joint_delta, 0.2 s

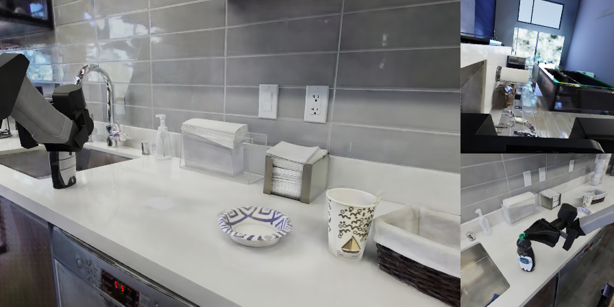R joints 47 116 79 55 -61 -83, 285 494 235, -33 93 14, -9 -18 98, 24. Camera 70 -452 304, 68 70 -22, 72 -69 2

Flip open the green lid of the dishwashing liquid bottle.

R501536497565470402486
